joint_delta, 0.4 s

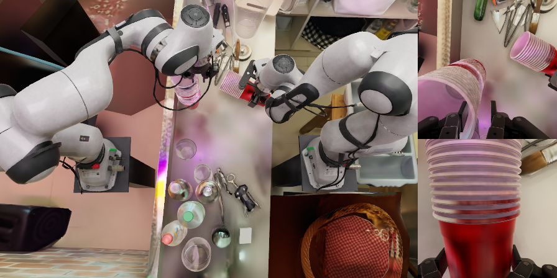R joints -1 4 47 -165 -3 175 -14, 251 -188 30, 6 13 -99, 89 -46 0, 79. L joints -6 -18 -52 -126 -16 112 -51, 219 44 289, -2 2 -100, 1 -100 -2, 34. Camera -196 2 1264, 20 1 -98, -1 -100 -1

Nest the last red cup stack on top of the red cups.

R550265547512940285187471 L478417597538411450588511
